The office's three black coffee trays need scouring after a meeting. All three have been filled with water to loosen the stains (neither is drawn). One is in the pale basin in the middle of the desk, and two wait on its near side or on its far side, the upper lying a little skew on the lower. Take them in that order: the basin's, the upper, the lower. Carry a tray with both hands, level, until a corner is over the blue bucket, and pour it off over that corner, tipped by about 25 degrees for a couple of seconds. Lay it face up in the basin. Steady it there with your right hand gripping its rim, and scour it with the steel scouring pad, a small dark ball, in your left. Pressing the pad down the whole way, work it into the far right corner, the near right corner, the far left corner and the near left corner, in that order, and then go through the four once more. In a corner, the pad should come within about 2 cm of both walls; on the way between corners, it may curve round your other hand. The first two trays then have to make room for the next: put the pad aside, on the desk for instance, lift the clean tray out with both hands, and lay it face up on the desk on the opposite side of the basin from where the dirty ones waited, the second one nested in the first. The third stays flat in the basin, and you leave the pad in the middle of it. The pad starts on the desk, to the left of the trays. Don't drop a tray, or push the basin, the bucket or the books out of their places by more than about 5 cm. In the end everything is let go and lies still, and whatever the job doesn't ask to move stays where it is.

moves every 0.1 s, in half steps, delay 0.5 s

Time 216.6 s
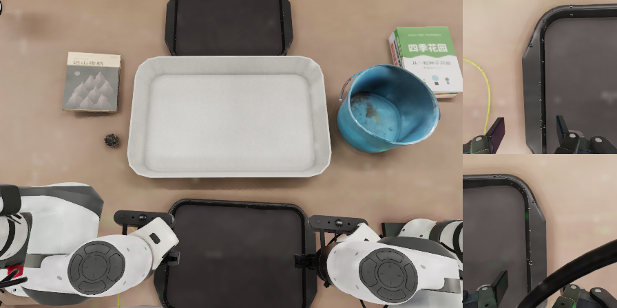C574 R557700235499600499600501497065e639549236 L459699238501600500600499497065e381548242

R501498503
R501498503
R501498503
R501498503
R501498503
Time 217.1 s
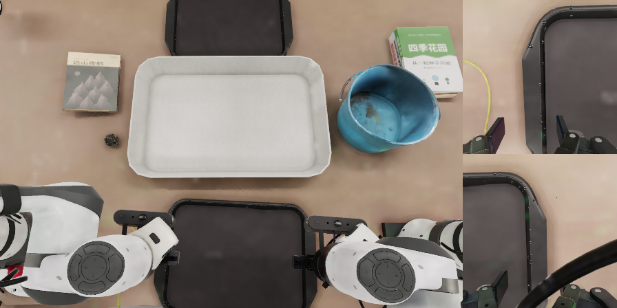C574 R556700235500600498600500497065e639549236 L459699239501600500600499497065e380548242

R501498503
hold
hold
hold
hold
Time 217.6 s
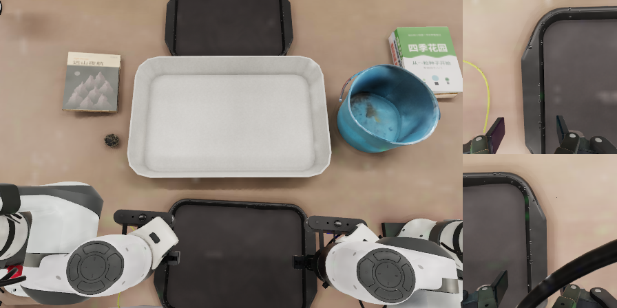C574 R556700235500600498600500497065e638549236 L459698239502600500600499497065e380548242

R503518499502500501500 L498524499
R504538497 L500546500
R504558496 L503566499
R504570496504500502500 L505576498
R505572494 L506574496
R504562491 L510562494
R503552490 L512552493
R501544489 L515542492
R499538488 L519536494
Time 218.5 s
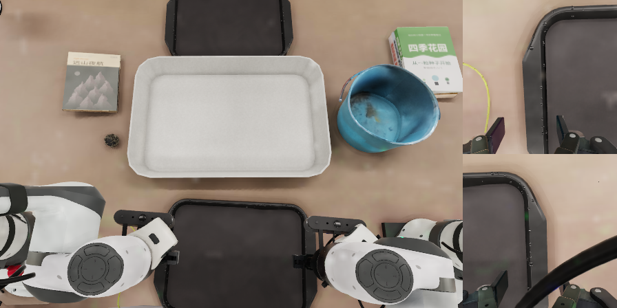C574 R557703236499600499600501496065e635549236 L458702239501600502600499496065e384548243

R498532486 L521532495
R496528485 L521530495
R495528484 L519530494
R494526486 L519530494
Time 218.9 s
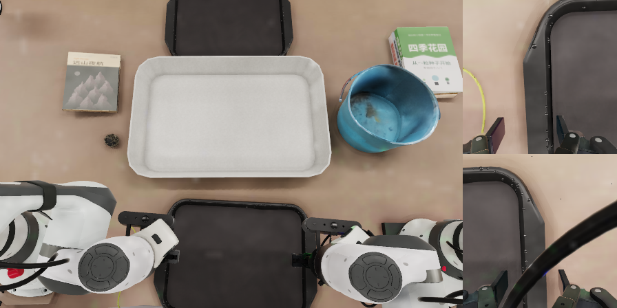C574 R557710236500600501600500496065e624550240 L457710239501600502600500495065e394549245

R494522486 L518526491
R495518487495500502500 L519522489
R495514484495500502495 L519516489496498498495
R495512484495500502495 L519514489496498498495
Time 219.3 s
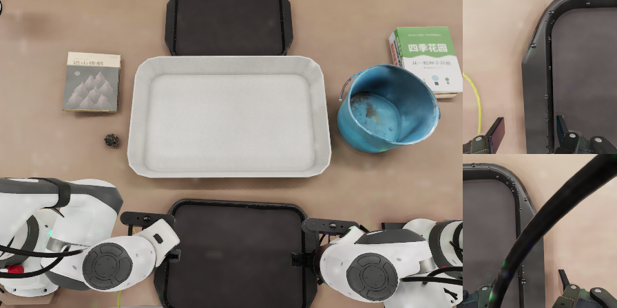C574 R558714236500600502600500496065e619551243 L457713240501600502600500495065e399551247

R496510485495498502494 L518512491496498498493
R496510485495498502500 L516512490
R497510487496498503495 L513512491498498499494
R500508491 L510510494
